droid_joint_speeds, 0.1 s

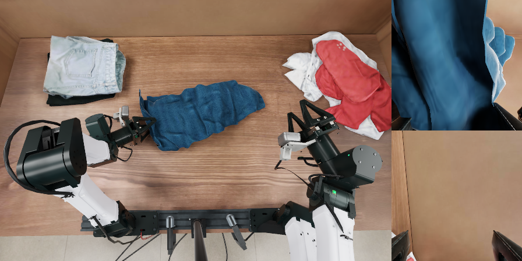R joints -23 40 17 19 -44 -88, 286 -248 265, 93 35 -5, 8 -7 99, 65. L joints 15 116 29 43 69 -45, 334 179 54, 49 -84 -24, 9 -23 97, 54. Camera 62 27 790, 31 -1 -95, -2 -100 0

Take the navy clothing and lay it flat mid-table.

[0.00, 0.00, 0.00, 0.00, 0.00, 0.00, 0.30, 0.00, 0.00, 0.00, 0.01, 0.00, -0.01, 0.85]
